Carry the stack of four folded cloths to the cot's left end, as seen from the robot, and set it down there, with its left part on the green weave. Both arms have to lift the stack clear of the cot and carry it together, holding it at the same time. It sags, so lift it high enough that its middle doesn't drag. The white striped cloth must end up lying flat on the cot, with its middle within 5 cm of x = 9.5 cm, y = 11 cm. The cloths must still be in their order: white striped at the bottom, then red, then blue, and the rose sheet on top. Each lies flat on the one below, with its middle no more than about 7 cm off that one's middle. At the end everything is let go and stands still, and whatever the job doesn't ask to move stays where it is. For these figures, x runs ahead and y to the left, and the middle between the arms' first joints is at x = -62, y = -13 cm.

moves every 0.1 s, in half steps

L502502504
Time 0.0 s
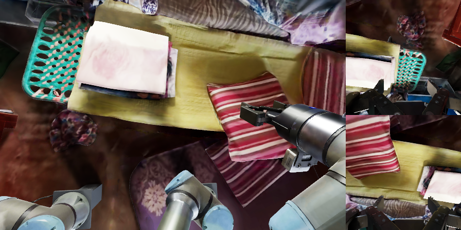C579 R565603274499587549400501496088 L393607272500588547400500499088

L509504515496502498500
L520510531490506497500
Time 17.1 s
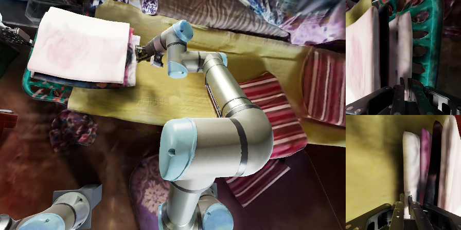C579 R475697353439579505422438507009 L362693362561579494421561507009

R500514498500500506492 L498514500498500494491
R502514498 L500512500
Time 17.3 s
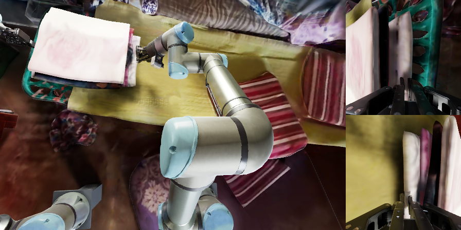C579 R475698353437578505423437507009 L362693362563578494423563506009

R500514500500500504492 L500510500500500496491
R502512500500500506492 L500510500500500494491
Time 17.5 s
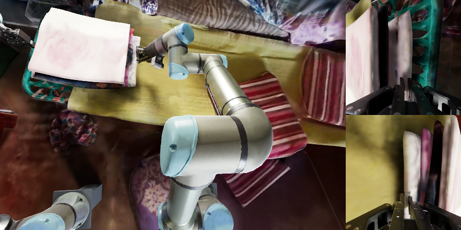C579 R475699353436577505423436506009 L362694362563577494423564506009

R500512500500500506492 L500510500500500494491
R502510498 L500510500
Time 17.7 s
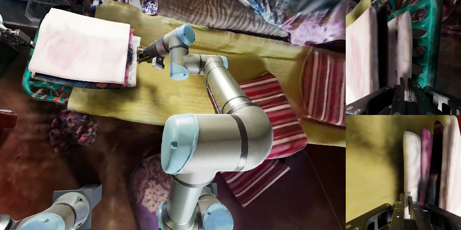C579 R475699353435576505425435506009 L362695362565576494424565506009

R500510498500500504492 L500508500500500496491
R502510498 L500508500
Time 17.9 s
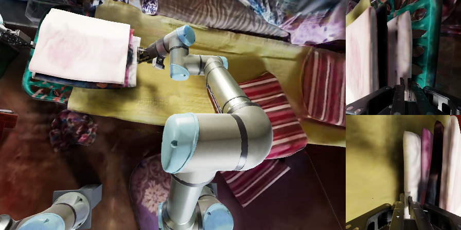C579 R475700353434575506425434506009 L362695362565575494425566506009

R500510498 L500508500498500496491
R502510498500500502492 L500508500498500496491
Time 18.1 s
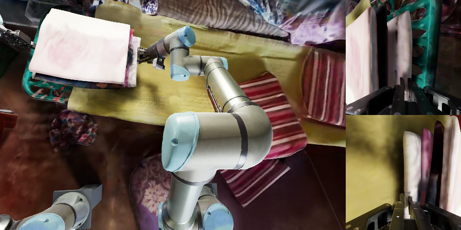C579 R476700353434575506426433506009 L362696362566575494425566506009

R500508498500500504492 L500508500
R500508500 L502508500
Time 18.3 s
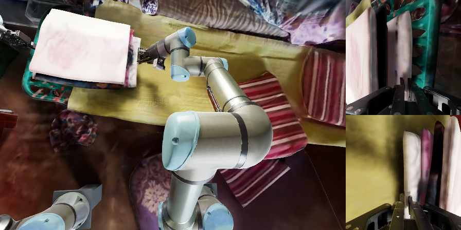C579 R476701353433574506426432506009 L361696362567574494426567506009

R500508500500500504492 L502508500500500496491
R502510498 L500508500
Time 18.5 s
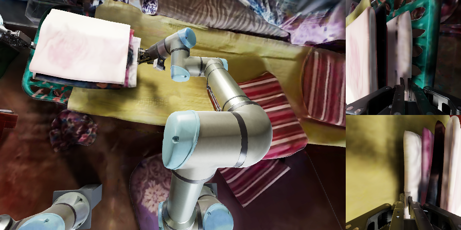C579 R476701353432573506427432506009 L361697362568573494427568506009

R502508500500500504492 L500508500
R500510498 L500508500500500498491
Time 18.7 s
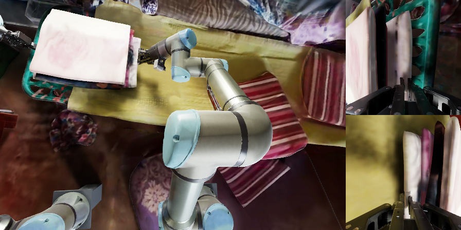C579 R476702353431573506428431506009 L361697362568573494427568506009

R500508498500500504492 L500508500498500496491
R500506500 L500506500
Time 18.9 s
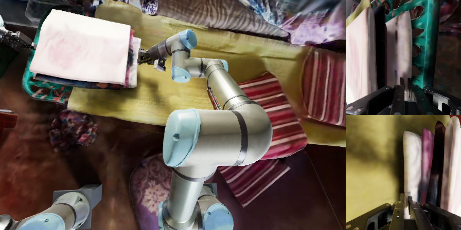C579 R476702353431572506428430506009 L361698362569572494428569506010

R500504500
R500504500
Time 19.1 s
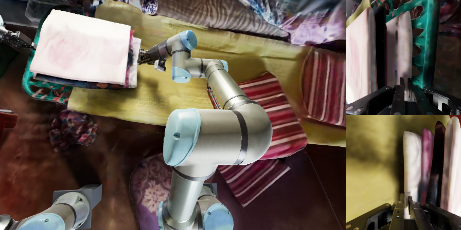C579 R476703353430572506429430506009 L361698362569572493428570506010

hold
hold
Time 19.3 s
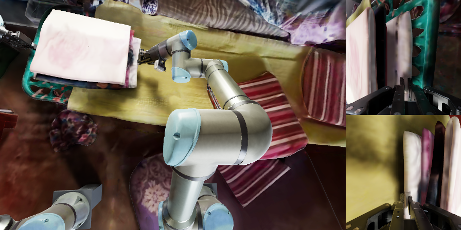C579 R476703353430572506429430506009 L361698362569572493428570506010

R500500500500500500522 L500500500500500500522
R502498500500500500522 L500500500500500500522
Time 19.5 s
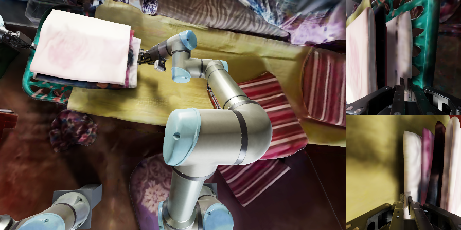C579 R476703353430572506429430506014 L361698362569572493428570506015

R510490501500500500522 L492492502500500500522
R516482499500500500513 L484484501500500500510
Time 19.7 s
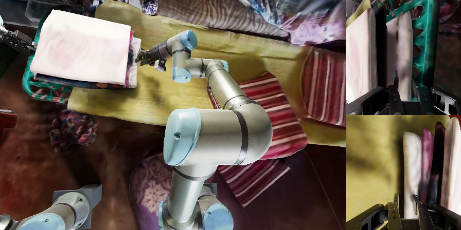C579 R477702353430572506429430506031 L361697362569572493428570506032

R528458493500500494514 L472460499502500506513
R533442488499500488513 L464446494501500512513
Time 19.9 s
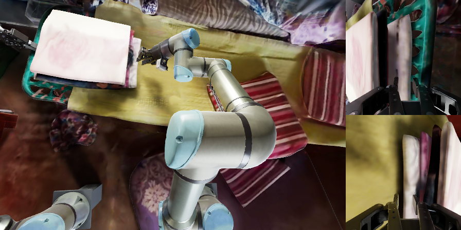C579 R479699352432573506427431506037 L358695362568573493427569506038

R533422480499500480535 L463422486503500520534
R527416473499500478523 L465412480503500522522
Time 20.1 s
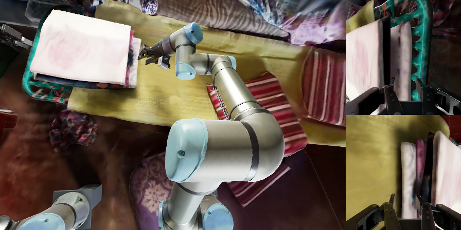C579 R482692350436577505423436506051 L355688361564577494423564506052

R520410469499500480540 L475408471503500520540
R514418465499500482531 L482416469501500518529
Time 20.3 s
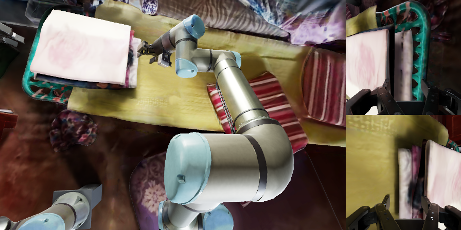C579 R484684347441581505420441507070 L353680358559581495420559507071

R505440472499500488522 L489438475501500512522
R503458480500500492515 L493456484501500510512
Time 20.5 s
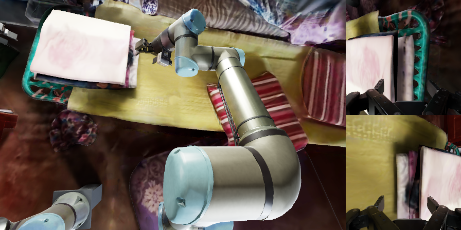C579 R484679345444583505417444507087 L352675356556583495417556507088

R501484490 L496480492
R500490496 L498488496
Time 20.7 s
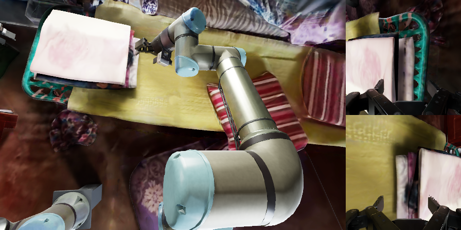C579 R485678344445583505417445507088 L352673355555584495417555507088

hold
hold
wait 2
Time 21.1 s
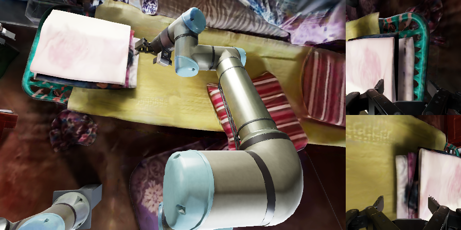C579 R484678344445583505417445507088 L352673355554584495417555507088

hold
hold
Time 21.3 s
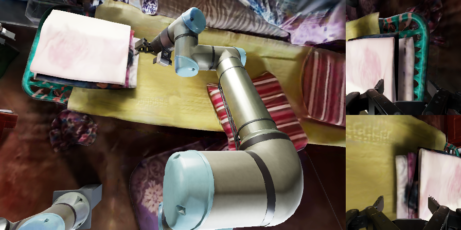C579 R484677344445583505417445507088 L352673355554584495417555507088

hold
hold
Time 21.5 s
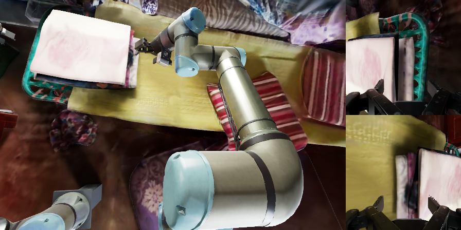C579 R484677344445583505417445507088 L352673355554584495417555507088

hold
hold
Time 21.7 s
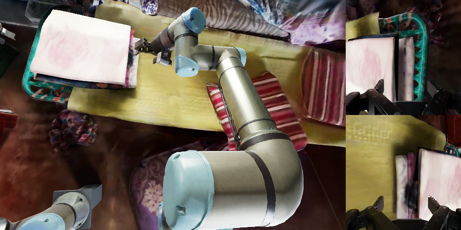C579 R484677344445583505417445507088 L352673355554584495417555507088

hold
hold
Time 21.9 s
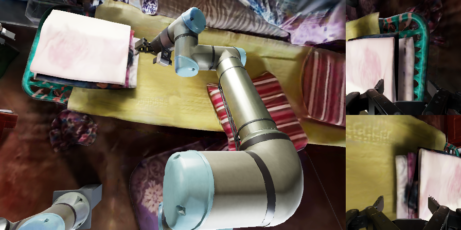C579 R484677344445583505417445507088 L352673355554584495417555507088

hold
hold
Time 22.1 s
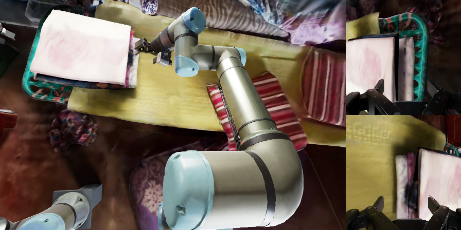C579 R484677344445583505417445507088 L352673355554584495417555507088

hold
hold
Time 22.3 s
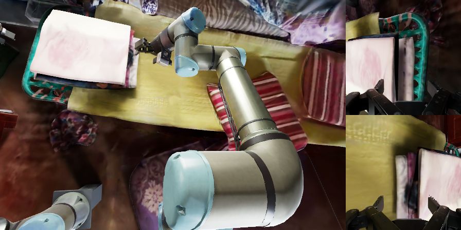C579 R484677344445583505417445507088 L352673355554584495417555507088

done
